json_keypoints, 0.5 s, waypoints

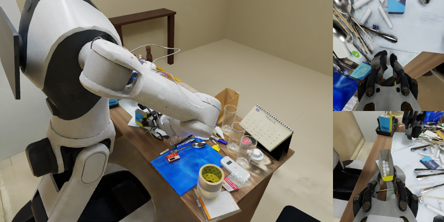R 241 38 57, -16 91 -38, 99 17 0, 28. L 320 227 45, 23 -24 -94, -72 -70 0, 7. Camera -190 -734 784, 48 63 -61, 80 -60 0
{"right": {"points": [260.6, -71.9, 101.8, 217.9, 33.5, 56.6, 265.0, 41.7, 56.6]}, "left": {"points": [291.4, 255.9, 158.1, 309.7, 217.0, 45.2, 329.4, 236.2, 45.2]}}

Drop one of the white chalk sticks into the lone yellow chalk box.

{"right": {"points": [260.6, -71.7, 101.8, 219.8, 34.0, 56.6, 263.3, 41.5, 56.5]}, "left": {"points": [238.3, 148.8, 243.6, 250.7, 93.3, 137.4, 269.1, 101.2, 137.3]}}
